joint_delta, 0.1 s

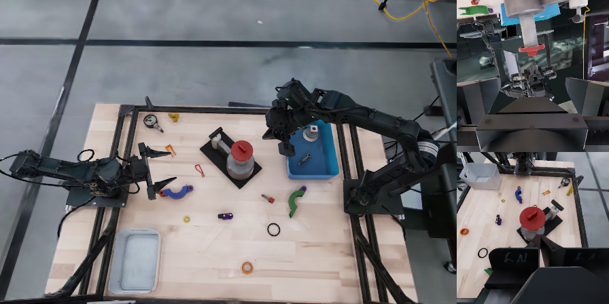R joints -26 87 79 -48 -19 -26, 128 -91 236, -5 62 -78, 100 9 0, 0. L joints -7 9 1 2 -25 7, 40 217 180, 30 -95 -9, 94 29 16, 80. Camera -297 23 1031, 42 1 -91, 3 -100 1

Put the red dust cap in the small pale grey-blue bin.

L506552549479496479500
